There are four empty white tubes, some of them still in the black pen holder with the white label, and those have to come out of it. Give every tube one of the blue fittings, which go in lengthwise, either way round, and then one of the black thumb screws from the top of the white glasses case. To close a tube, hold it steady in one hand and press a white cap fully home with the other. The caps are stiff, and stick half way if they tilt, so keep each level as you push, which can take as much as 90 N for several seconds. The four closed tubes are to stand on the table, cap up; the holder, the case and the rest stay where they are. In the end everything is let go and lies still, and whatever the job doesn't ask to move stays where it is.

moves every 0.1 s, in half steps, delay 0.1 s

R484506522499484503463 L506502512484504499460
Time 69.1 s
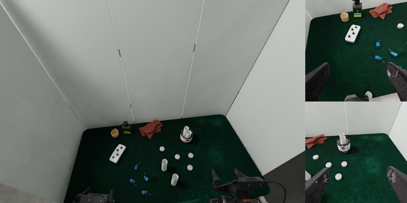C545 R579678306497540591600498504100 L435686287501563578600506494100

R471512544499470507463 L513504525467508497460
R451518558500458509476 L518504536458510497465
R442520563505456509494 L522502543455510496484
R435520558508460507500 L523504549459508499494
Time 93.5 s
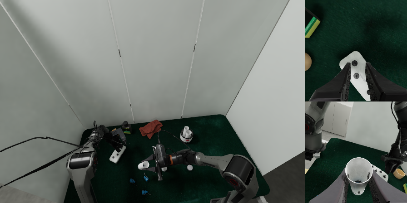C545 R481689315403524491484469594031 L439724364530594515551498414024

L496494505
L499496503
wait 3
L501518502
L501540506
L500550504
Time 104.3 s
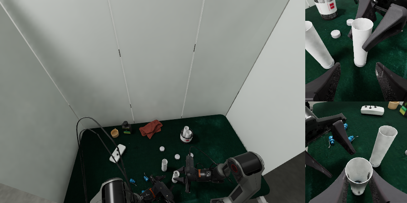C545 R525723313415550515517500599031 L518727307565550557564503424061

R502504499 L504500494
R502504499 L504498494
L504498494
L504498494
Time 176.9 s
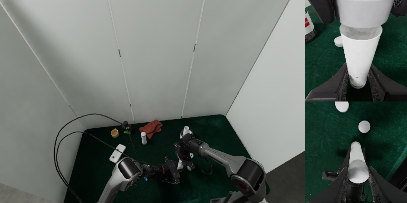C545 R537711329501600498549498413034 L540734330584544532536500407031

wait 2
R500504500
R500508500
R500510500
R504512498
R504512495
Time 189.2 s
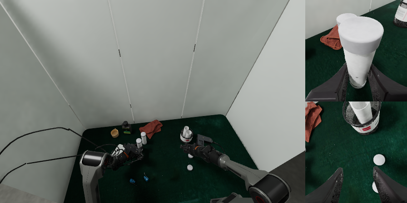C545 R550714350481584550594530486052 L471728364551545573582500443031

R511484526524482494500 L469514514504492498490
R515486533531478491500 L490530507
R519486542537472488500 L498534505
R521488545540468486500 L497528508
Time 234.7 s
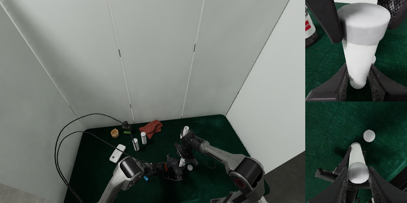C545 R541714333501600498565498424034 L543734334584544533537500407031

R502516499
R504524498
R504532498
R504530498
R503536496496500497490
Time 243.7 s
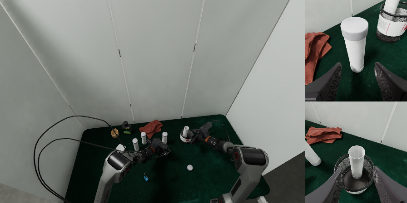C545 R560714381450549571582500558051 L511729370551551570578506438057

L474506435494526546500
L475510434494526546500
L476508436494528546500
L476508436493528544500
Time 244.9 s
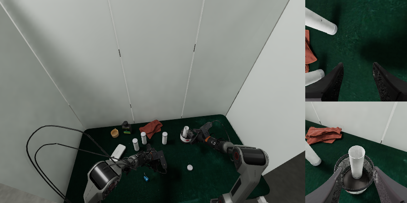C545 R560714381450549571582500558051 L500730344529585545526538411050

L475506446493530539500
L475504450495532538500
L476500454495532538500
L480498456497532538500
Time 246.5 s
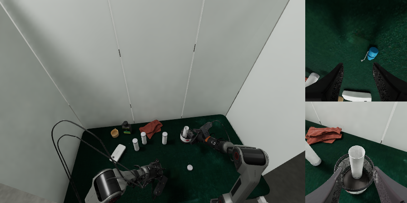C545 R560714381450549571582500558051 L488730318481594527446514417050

L485502483497516521500
L486500487497514520500
L486500485496516522500
L483498484497518524500
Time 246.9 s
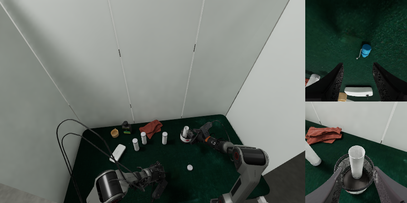C545 R560714381450549571582500558051 L487730316476593528440508420050

L482498482497518524500
L486500489496512518500
L488500495497508513500
L490502498497504508500
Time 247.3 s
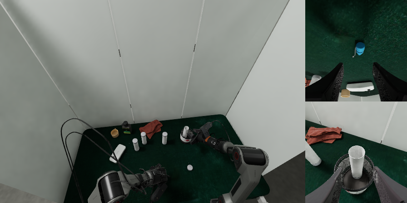C545 R560714381450549571582500558051 L486729314470591528435502424050

L492502497499504507500
L492502497499504507500
L492502497499504507500
L492502497498502505500
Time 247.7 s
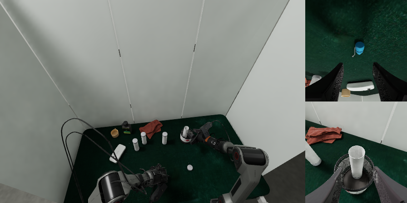C545 R560714381450549571582500558051 L486729314469591528434501425050

L495502498
hold
hold
hold
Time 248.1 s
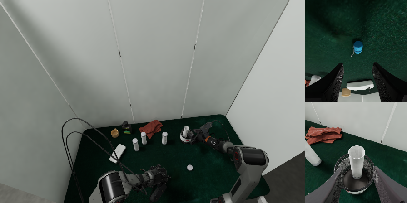C545 R560714381450549571582500558051 L485730314468590528433499425050

hold
R485508519503498501500 L499526498
R472516537 L499550498500502500500
R465522545 L499564498
R464522543 L501568497
R472520532 L501556497
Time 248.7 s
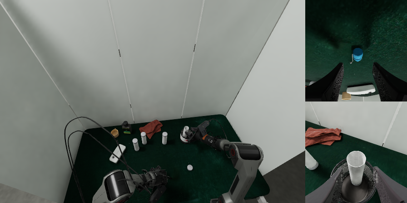C545 R556717387448547571581500559051 L484736314467590528432498426050

R481518525 L501544497
R489512514 L501526497
R495508507 L501514497
R496506502 L501508497
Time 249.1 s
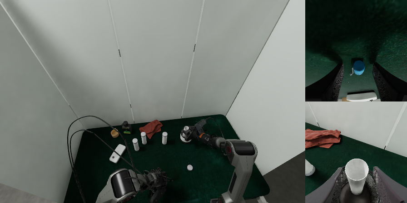C545 R554719390448547572581500559051 L485743314467590528432498426050

R497506499 L499506498
R497506499 L498506496
R497506499 L499504498
R499504498500500500460 L499502498500500500460
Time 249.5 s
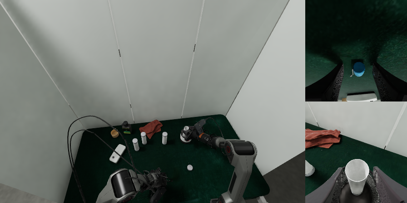C545 R553719391449547572581500558051 L485743314468590529432499426050

R500502500500500500460 L499502498500500500460
R500500500500500500464 L499500498500500500464
R499500498500500500470 L499500498500500500481
R499500498500500500470 L499500498500500500481
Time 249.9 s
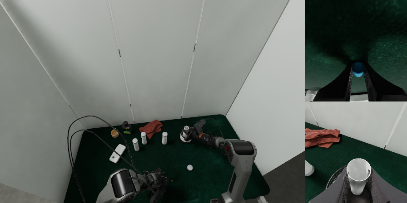C545 R553720391449548572581500558031 L485743314468590529432499426019

R499500498500500500470 L499500498500500500481
R502490495 L499470498498496496490
R504478491 L497440499497494495490
R503480492 L498444501497494495490
R503458489 L495430498495484487490
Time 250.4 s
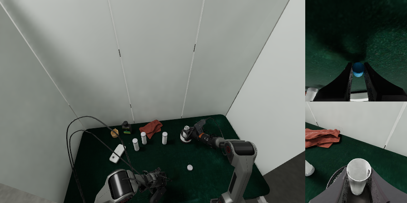C545 R554719390449548572581500558031 L485740313469591528433500426019

R507440487 L493420499493476477490
R505428488 L493410499492470466490
R504428491 L491412496491468464490
R505430497 L490416494490468463490
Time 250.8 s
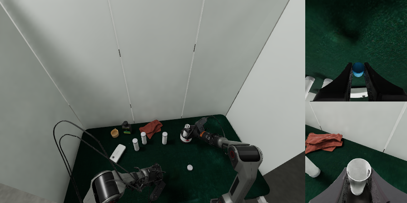C545 R553711389448548571581500559031 L484728313479595522443506418019

R505430502 L491420491490470463490
R505428502 L491420491492472462490
R505428502 L493420490493474461490
R494422492504498498490 L493418490495474460490
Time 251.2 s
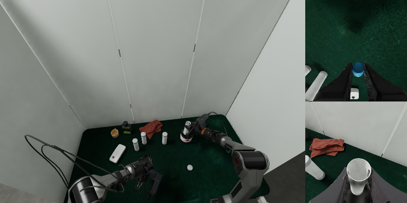C545 R553701388448548571581500559031 L483716313496599516460513409019

R483418484504494498490 L493416490494474458490
R464436464506486499490 L494422492496478462490
R448456450506478499490 L496430493497482463490
R444472443508476498490 L496438493500486469490
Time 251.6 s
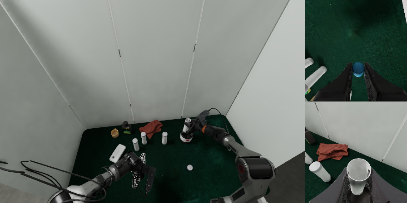C545 R550691386445547570578499562031 L482704312515598515476518405019

R438484435506472499490 L496440493501486470490
R436488432509470500490 L497438495502486470490
R434490428511470499490 L497438495502486468490
R434490428512470501490 L497436495504486469490
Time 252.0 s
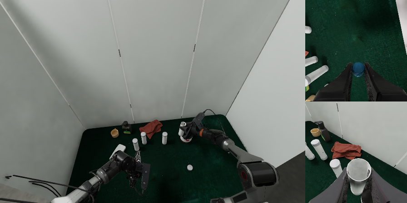C545 R540689376436545562568497573031 L481695311529594517487522403019

R435488430513470503490 L497434495504488469490
R435486430513470503490 L497434495506488468490
R435486430513468503490 L497434495506488468490
R435486430512468505490 L498432492508488467490
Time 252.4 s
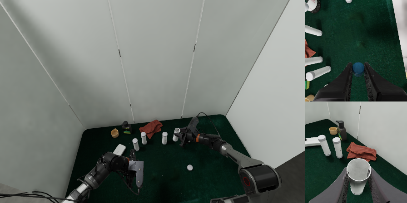C545 R529689365426543553555493583031 L480686311542588522498525403019

R435486430512468505490 L498432492509488469490
R435486430512470505490 L498430492510490468490
R435486430513468507490 L498428492513490469490
R438486431513470507490 L498428492513490469490
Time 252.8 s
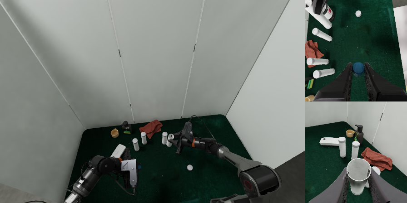C545 R518689354418539541540489591031 L479677310554579529510529405019

R438486431513468507490 L499448494509494478490
R438490431511468508490 L502468495505498488490
R441492433511470508490 L502482495504500494490
R440496434509470509490 L500484496
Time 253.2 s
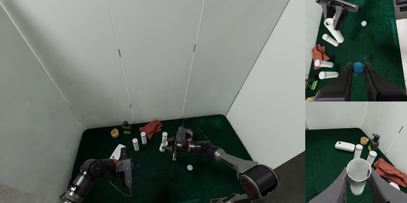C545 R508687343410534528523483596031 L479671310560572534516531406019

R439498432508470507490 L500486496
R440498436508470507490 L503486496
R440496436509470509490 L501488497
R441492438510470511490 L502490499
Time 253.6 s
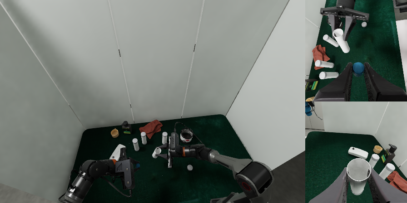C545 R498688332406531514508479597031 L479671309561571535517531407019

R443490441510472511490 L500494500
R461488459507480510490 L501494502
R468490464506484508490 L501494502
R471490470505486509490 L501496502
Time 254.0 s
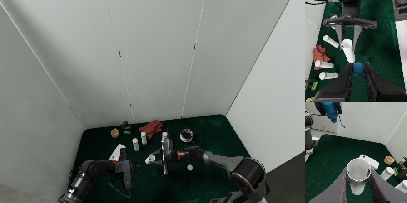C545 R490688324404527502495474596031 L479670309561571535517531407019

R471490470505486509490
R475490472504488507490
R479490477504490507490
R484490481503492505490
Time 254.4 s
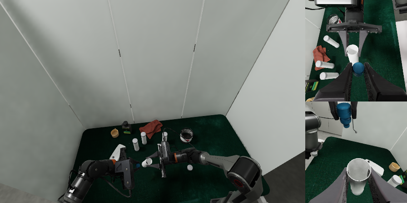C545 R486688319403525496489472595031 L479670309562571535517532407019

R485492483503492505490
R486492485503492505490
R486492485501492506490
R486490487501494506490
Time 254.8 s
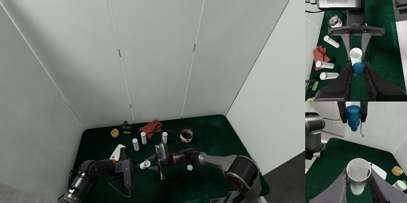C545 R484688316403524492485470594031 L479670309562571535517532407019

R490490489501496506490
R493490495
R496490497
R497492499
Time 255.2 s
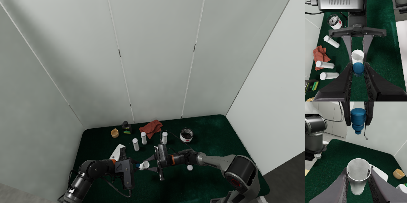C545 R483688315403523491484469594031 L479670309562571535517532407019

R497492499
R497492499
R497492499
R499496498
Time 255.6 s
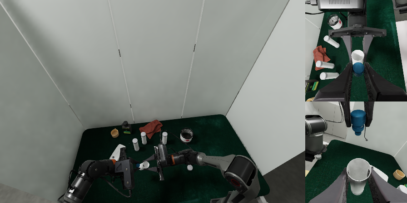C545 R483688315403522491484469594031 L479670309562571535517532407019

R500498500
hold
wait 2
L522508507500502496490
L544516516500504491490
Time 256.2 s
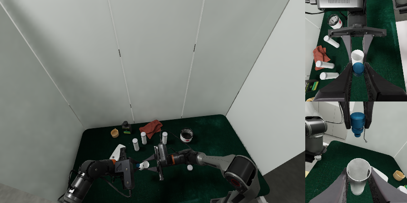C545 R482687315403521490484469594031 L479670309562570535517532407019

L560526521500504487490
L563536522499504485490
L543544518496504488490
L524544517498504492490
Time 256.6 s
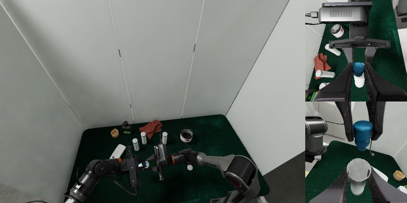C545 R482687315403521490484469594031 L487671312568564536518533407019

L510542511
L499538507
L496530505
L497524504
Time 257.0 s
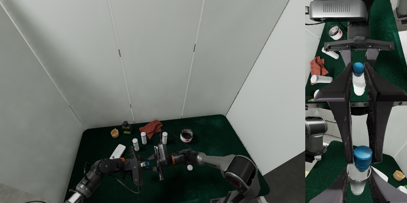C545 R482687315403521490484469594031 L490676314570562534517532407019

L498518501
L498518501
L500518500
L500518500
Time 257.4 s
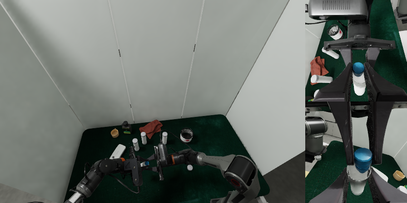C545 R482687315403521490484469594031 L490676314570562534517532407019

L500514500496500502515
L500508500498500501515
L500504500498500501512
hold
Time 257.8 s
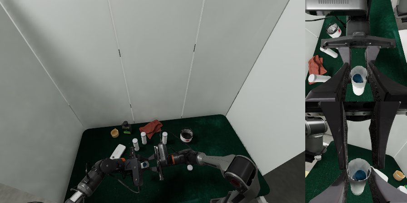C545 R482687315403521490484469594031 L490678314570563533517531406032

hold
hold
L474488493500494500500
L448478491501490502500
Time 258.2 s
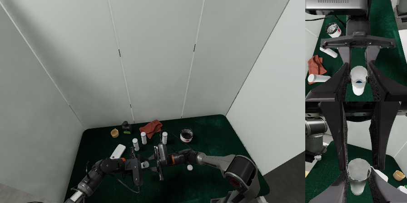C545 R482687315403521490484469594031 L489678314570563534517531406032

L426490491501482506500
L418508493501478511500
L424520496501478511500
L426530504499474512491
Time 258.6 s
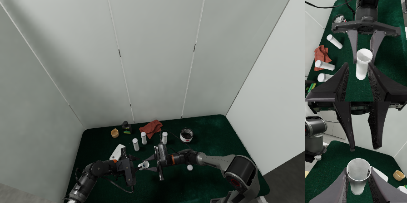C545 R482687315403521490484469594031 L478678315564565542527532409032

L428536508497474513491
L433534509496476513495
L434536516493476513500
L432538521490474512500
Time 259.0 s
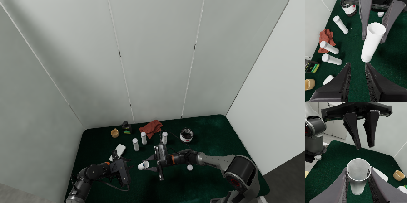C545 R482687315403521490484469594031 L467683317553570549538531413024

L437538521488476511500
L438542527485478510500
L436548533480478510500
L437548534480480510500
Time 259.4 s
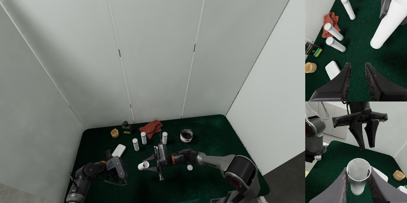C545 R482687315403521490484469594031 L457689321542575550549528417024

L439546538478484509500
L440544544478486509500
L441542548479488508500
L443544551479490508500
